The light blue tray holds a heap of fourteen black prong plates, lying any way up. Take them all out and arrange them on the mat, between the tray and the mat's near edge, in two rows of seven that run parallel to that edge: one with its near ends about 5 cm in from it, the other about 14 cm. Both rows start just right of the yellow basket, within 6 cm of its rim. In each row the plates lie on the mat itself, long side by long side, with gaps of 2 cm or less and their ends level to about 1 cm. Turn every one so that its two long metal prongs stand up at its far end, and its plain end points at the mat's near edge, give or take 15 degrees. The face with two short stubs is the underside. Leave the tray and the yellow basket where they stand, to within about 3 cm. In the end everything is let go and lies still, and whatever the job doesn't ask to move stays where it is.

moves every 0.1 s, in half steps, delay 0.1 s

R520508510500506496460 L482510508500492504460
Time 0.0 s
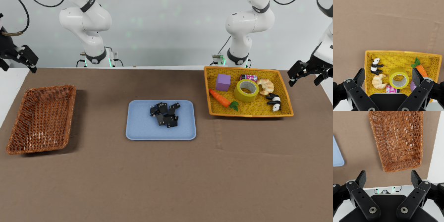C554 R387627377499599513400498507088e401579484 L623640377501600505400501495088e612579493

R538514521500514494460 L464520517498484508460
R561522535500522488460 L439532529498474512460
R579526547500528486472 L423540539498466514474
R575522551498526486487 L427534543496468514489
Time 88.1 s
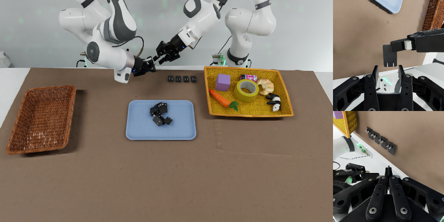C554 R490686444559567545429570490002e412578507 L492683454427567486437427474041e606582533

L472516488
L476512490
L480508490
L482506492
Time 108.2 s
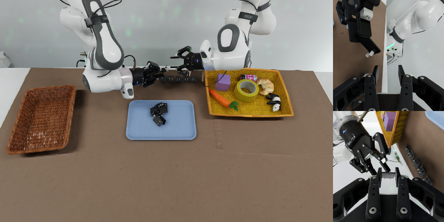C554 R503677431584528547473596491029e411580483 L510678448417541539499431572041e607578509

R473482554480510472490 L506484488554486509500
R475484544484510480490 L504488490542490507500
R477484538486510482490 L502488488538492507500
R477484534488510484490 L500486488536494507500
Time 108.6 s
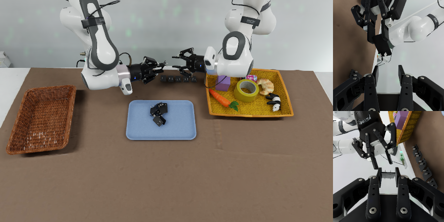C554 R501676437588518544488598484029e411579487 L512676447414529541497415553041e607578503

R479484532488510484490 L500484486534494507500
R480488528490510488490 L500488486528496506500
R482488526490510490490 L500488486526496504500
R482486526490510488490 L500488486526496504500
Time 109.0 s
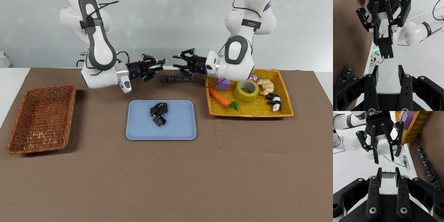C554 R501674441590512543497598479029e412579490 L513674447412521543497408539041e606578499

R482484528490510488490 L500488486528496504500
R482486524492510492490 L498490488522496504500
R482490520494508496490 L498494488516498504500
R484490516496508498490 L496494490510498504500
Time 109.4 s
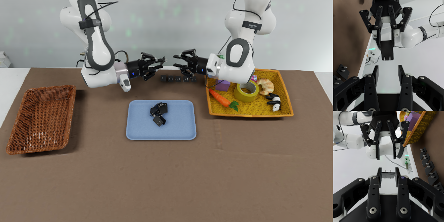C554 R500674443591509541502597476029e412579491 L513673447412517544497405530041e606578497

R486490514496508498490 L496494490508498504500
R486492512496508498490 L498494490508498504500
R486492512496508500490 L498494490508498504500
R488494512496506500490 L498496492506498504500
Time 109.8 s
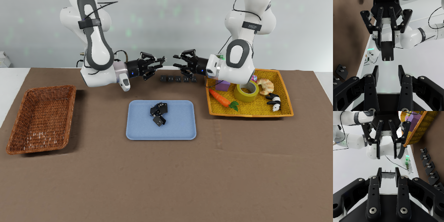C554 R500673443591508541503597475029e412578492 L513673446412516544497404528041e606578496

R492494510 L498500492
R498494508
R500496504
hold
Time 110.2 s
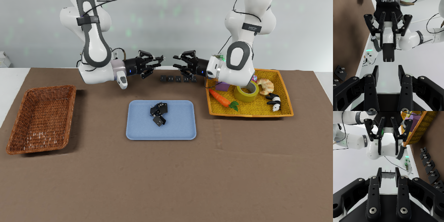C554 R498673445592508538502596474029e412578496 L513673445411513544498403525041e606579494

hold
R502502496
R502502496
R502502496
R502502496
R502502496
R502502496
R502502496
R502502496 L496500508500498502500
R502502496 L492502512502496504500
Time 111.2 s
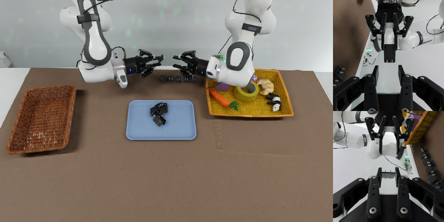C554 R498672445592509538502596473029e412578498 L513673445411513544498403525041e606579494

R502502496 L480506518502494504500
R502500496 L470510527504494504500
R502498496 L463512531504496502500
R502498496 L461516531
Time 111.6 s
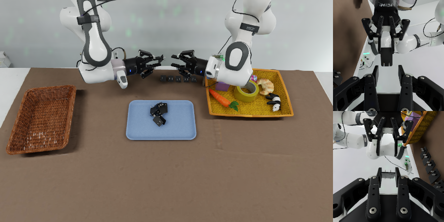C554 R498673445592508538502597474029e412578497 L510671446409509541501403523041e605579494

L472518524500498498500
L476518520
L478518516
L478520516
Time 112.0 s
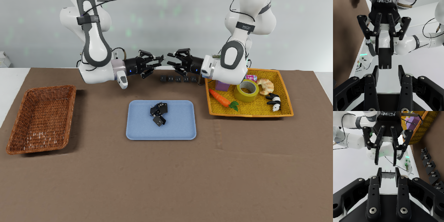C554 R498672445592508538502596474029e412578496 L506671448409507540502402522041e605579494

L478520518
L478520518
L478520518
L482520514
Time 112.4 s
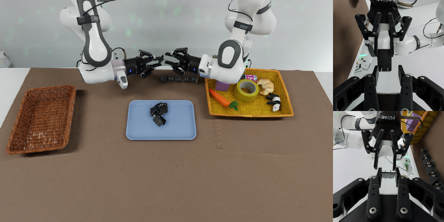C554 R498672444592508538502596474029e412578496 L503671449409507540502402522041e604579495

L486520512
L490520510
L492520508
L494520508
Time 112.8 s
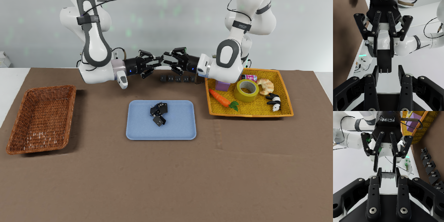C554 R498672444592508538502596474029e412578496 L502672450409507540502402522041e604579495

L494520508
L494516508
L496510506
L500504502
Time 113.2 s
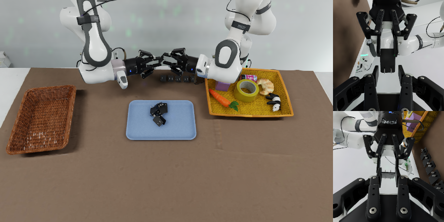C554 R498672444592508538502596474029e412578496 L501674451409509540501403522041e603579494

hold
hold
hold
L502498498500500500460
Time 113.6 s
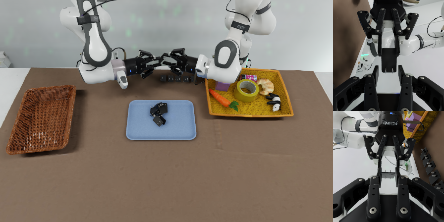C554 R498672444592508538502596474029e412578496 L501674451409509540500403522041e603579494

L502498500500500500460
L502498500500500500461
L502498498500500500477
L502500500500500500486
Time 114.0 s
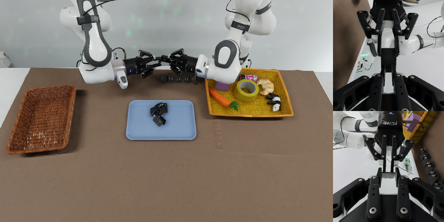C554 R498672444592508538502596474029e412578496 L501674451409509540501403522015e603579494

L502500500500500500486
L502500500500500500486
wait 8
R500500502500500500516
R500500500500500500516
R500500500500500500516
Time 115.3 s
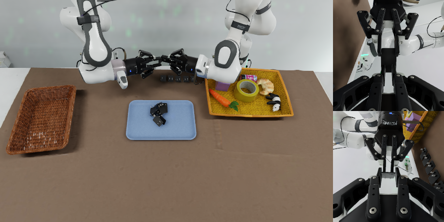C554 R498672445592509538502596474032e412578496 L501674451409509540501403522015e603579494

R500500500500500500511
hold
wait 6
R492498496 L512496494494500500490
R484498494 L524496490490500500490
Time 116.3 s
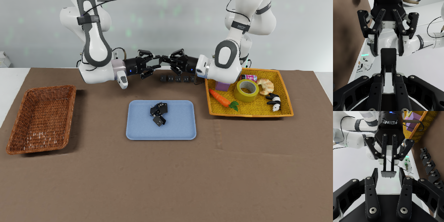C554 R498673445592509538502596474045e412578496 L501674451409509540501403522015e603579494

R478496490 L530496489476502498490
R472496486 L532496491464504495490
R468492483 L526500494454506493490
R466490483 L520506496448506489490
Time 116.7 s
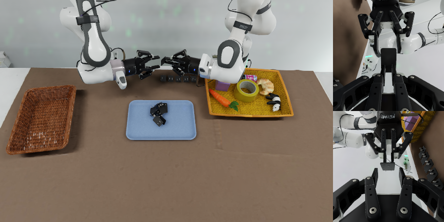C554 R496673444592510538501596473045e412578496 L504675449409513539501406533015e604579495

R468488483500500502500 L512512502446508489490
R470488483500498504500 L504516508446508487490
R472486486498498506500 L498520512446510487490
R472484486498498506500 L496520514446512487490
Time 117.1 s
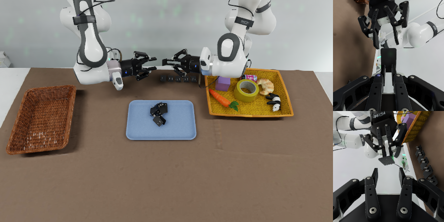C554 R493674442592512538499596473045e411578496 L505676447411526537500418557015e605578502

R472486486496498508500 L494518516446516487490
R470486483496498510500 L494518514446516487490
R470488481494498514500 L492516514446518487490
R472490480494498516500 L490514512446518487490
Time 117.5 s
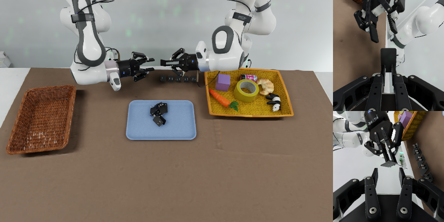C554 R490674440590516540495596472045e411578496 L504680448415539534501436577015e605578507

R474494478492498518500 L490512510448520487490
R476496476492500520500 L488510510448522487490
R476498474490500520500 L488510508450524487490
R476500474490498520500 L486508506450524487490
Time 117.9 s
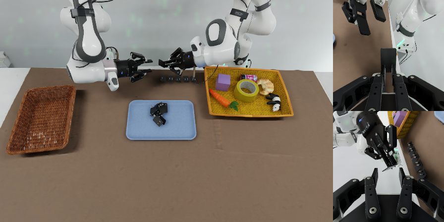C554 R488674438588525542488595470045e411578498 L502683450420552530506457590015e605578512

R478500472492498520500 L484506504450526487490
R480500472492498520500 L482506504452528487490
R483502470492498518500 L482504504452528487490
R482504472492498518500 L482504502454530485490
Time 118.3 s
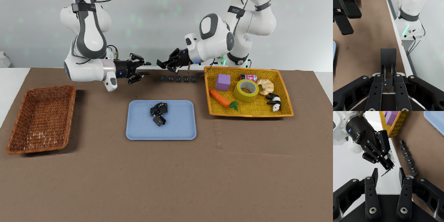C554 R486675434584534542479592466045e411578499 L501686450428564527517479596015e605578514

R485504470492498518500 L482506502454530485490
R487506470492498520500 L480504502454532485490
R487506468492498520500 L480504504456532487490
R489508466494498518500 L478504504458534485490
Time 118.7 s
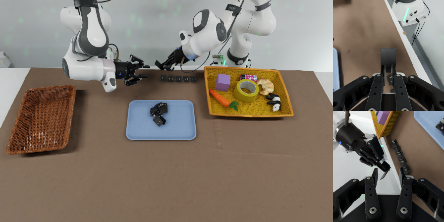C554 R484676431580542542473589462045e411578499 L500688451436574522529496596015e604578516

R489508466494498518500 L478506504460534485490
R489510464494498518500 L476506502462536485490
R489512462494496518500 L474508502462538485490
R491514460496496516500 L474510500464538485490
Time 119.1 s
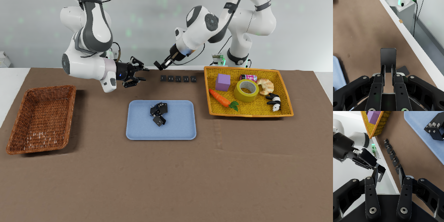C554 R483677426574554541463583458045e412578499 L498691452448584516548514587015e603579517

R493516458496496516500 L472512500466538485490
R495516456496496516500 L470514497470540483490
R495518454498496516500 L468516495472540484490
R495516454498496514500 L466516493474540484490
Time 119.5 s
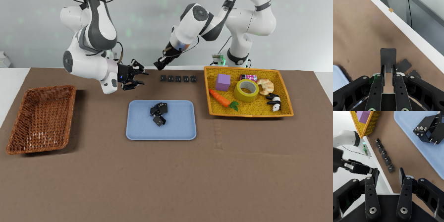C554 R482679421567562540456577454045e412578497 L498693453459591509566523572015e602579517

R495518450498498514500 L464516493476540484490
R497520448496498514500 L464516495476540482490
R497520448496496516500 L464516495478540482490
R497520448498496516500 L462514495480538482490
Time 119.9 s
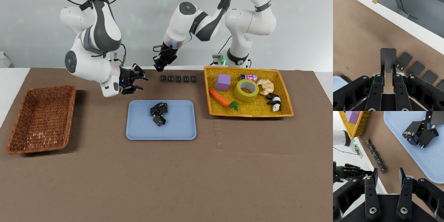C554 R481680416562568539451572451045e412578493 L497695453470595504581523554015e600579515

R499520448498496514500 L462514497484538482490
R501520446498496514500 L464514499486538482490
R501524442498496514500 L466516501488540480490
R503524440498498514500 L468516501488540478490
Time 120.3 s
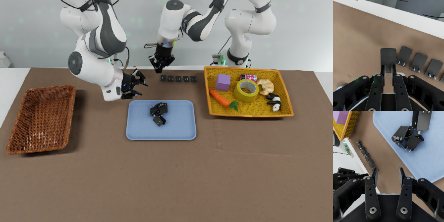C554 R480683409553576537444565448045e411579486 L495698453484599495594517529015e597579509

R503526440498498512500 L468516501490538478490
R505526440498496512500 L468516501492538478490
R505528442498496510500 L470520501496530482490
R507528442500496510500 L470524501500522488490
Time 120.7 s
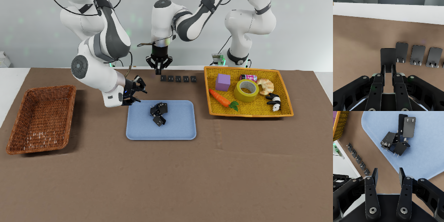C554 R479685401547581536440559446045e410581480 L495701453495599490599506509015e594580502

R507528442500498508500 L472518502504512494490
R507528440500498508500 L474512502504504498490
R505528440500498508500 L476502502
R505528440500498508500 L476496502
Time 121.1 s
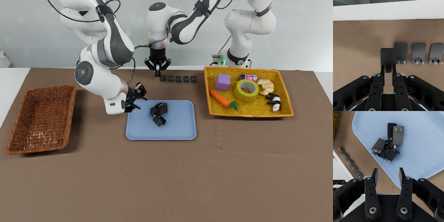C554 R479689393541584534437554443045e409584472 L494705452500599489600499498015e593581494

R503528444 L478494502
R503526448 L478494502
R501526454 L480510504
R499522460502500502500 L486522504
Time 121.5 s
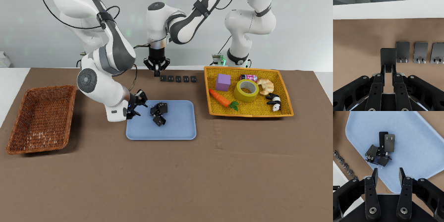C554 R480691386539586534436551442045e409587465 L493704452500599488600500499015e592581493

R499520468 L492530506
R498516478 L494524504
R498514484 L492522502
R496514484 L490518500
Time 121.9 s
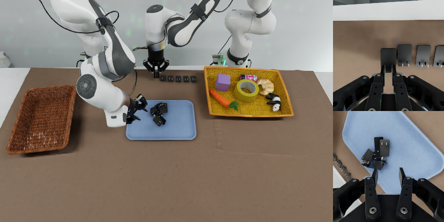C554 R480692382539586533436551442045e408589461 L493707453502599490600498499015e591582489

R496516484 L490520500
R496516482 L490522500
R496518482 L492522500
R496516486 L492518500
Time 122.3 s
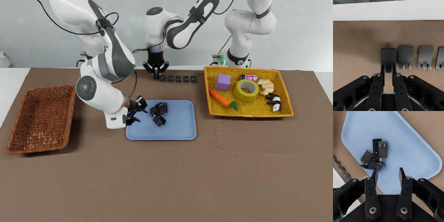C554 R480693380538586533436550442045e408590460 L492710453502599489600498499015e590583486

R496514490 L492512500
R496512494 L492508500
R496512496 L492504498
R498510500 L494502498
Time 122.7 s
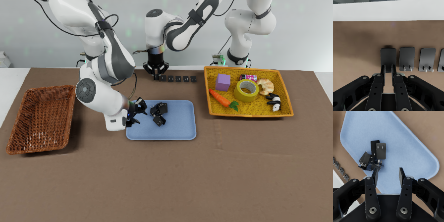C554 R479694378538586533436551442045e408591458 L492711453501599490600498499015e590584484

R498506502 L496502500
hold
hold
hold
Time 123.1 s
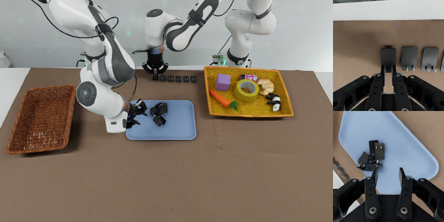C554 R479695378538586534436551443045e408592457 L491711453500599490600500499015e590584484

L504502500
L504502500
hold
hold
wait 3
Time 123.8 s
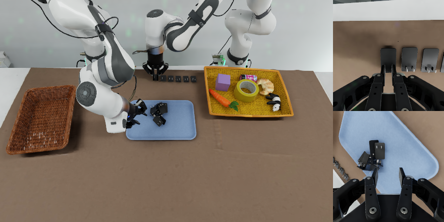C554 R479695378538586535436551443045e408592457 L491712453500599490600500499015e590584484

R510502500498500502481 L500498500500500500514
R520504500498500502481 L500498500500500500513
R528504500498500502482 L500498500500500500513
R534506497
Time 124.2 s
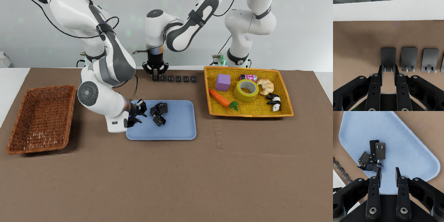C554 R480695379537586535436551443028e409592457 L491712453500599490600500499026e590584484

R542512493 L500476500
R548520491 L500454502
R554528489 L504428500500494502500
R556530487 L512406498500490502500
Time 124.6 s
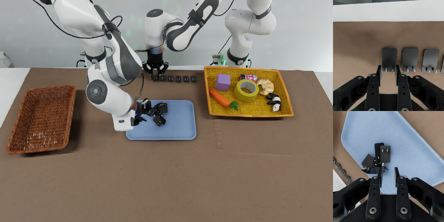C554 R485695380536587535435550442026e410592457 L491711453499600491600501500028e590584485

R546532489 L538400483498480502500
R536530489 L561404471498470504500
R524526490 L567424471496472502500
R520524490 L581442465496470502500
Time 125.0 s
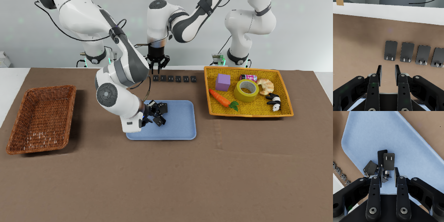C554 R491699381536587535435550442026e412595454 L492698451496600494599505513028e594580497

R518524492 L589454466498466504500
R518522494 L583464469500470504500
R516518494 L587466468502468504500
R512514492 L589466468504466506500
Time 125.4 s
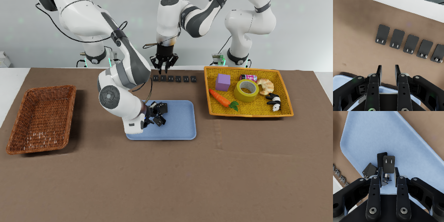C554 R492701381536586535436550443026e413596453 L501693445494600492596508528028e597579509

R510512492 L578470475504470506500
R508510490 L580470475504470506500
R508508492 L582472475506468506500
R508508492 L574474481506472506500
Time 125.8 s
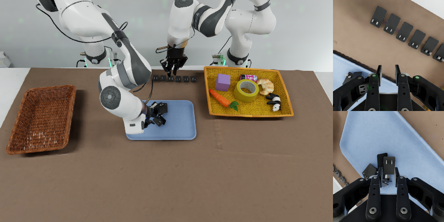C554 R493702381536586535436550442026e413596452 L513689437492599493588510547028e600579517

R506508494 L578474477506468506500
R504506498 L582474475506464508500
R502504500 L574478479506468506500
R504510504 L578478477508466506500
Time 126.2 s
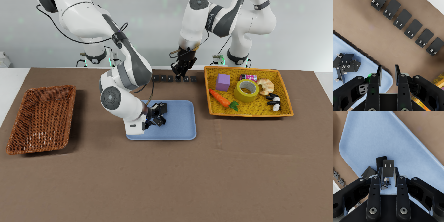C554 R494703380537587534435550442026e413596452 L524686431489599494578512562028e602579521

R506516508 L578476477508462508500
R504518508 L570478481508466508500
R504520510 L568478483508468506500
R504520510 L560478487508470506500
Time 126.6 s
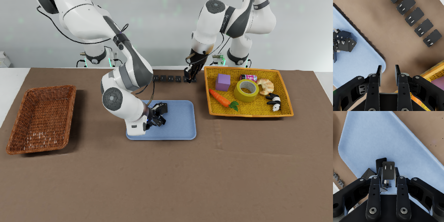C554 R495705381537586534436550442026e413597451 L533685425487599495567512573028e604580523

R506518510 L554480491508472506500
R504514510 L546480495508476506500
R502510508 L532484505506482506500
R502508506 L526486506506486504500
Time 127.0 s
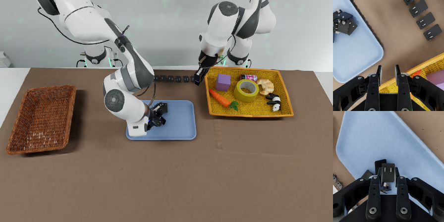C554 R496708382537586534436550443026e414598451 L542683420486599496554511583028e604580524

R502508506 L522486508504488504500
R502510506 L520484508504488504500
R502510508 L520484508504490504500
R502510508 L520484510504490504500
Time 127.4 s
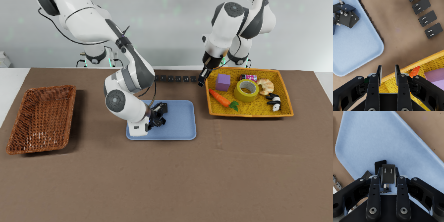C554 R497709382537586534436550442026e414598450 L546682418485599496549511586028e604580524

R502510506 L518484510504490504500
R502510506 L518484510504490504500
R500508506 L512486512504492504500
R498506504 L508486516504496504500
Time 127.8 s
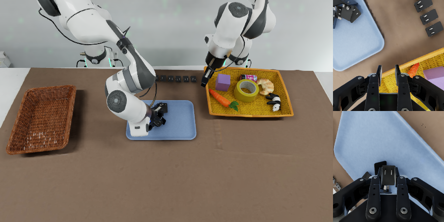C554 R497710383537586534436550442026e414598450 L548681416485599496545510589028e604580524

R498502504 L504488518
R498500504 L502488518
R498500502 L500488518
R498500502 L500488518
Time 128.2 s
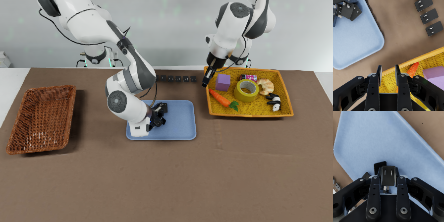C554 R497710383537586534436550442026e414598450 L549681417484599497544510589028e604580524

R498500502 L502488514
R496500502 L504492510
R496500502 L504498506
L502502502
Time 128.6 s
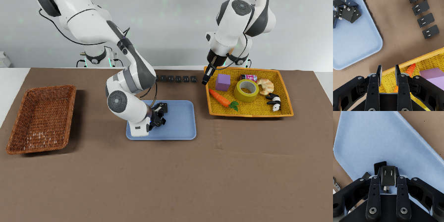C554 R498711383537586534436550442026e414598450 L549679418483598498543509590028e604580527

L500504500
L498504498
L498502498
L498502498
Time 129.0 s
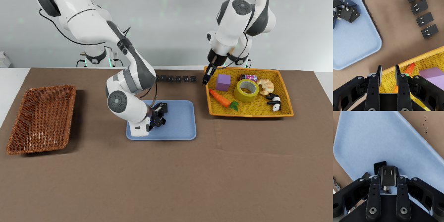C554 R497711383537586534436550443026e414598450 L549680419483599498544510590028e604581528

hold
hold
hold
hold
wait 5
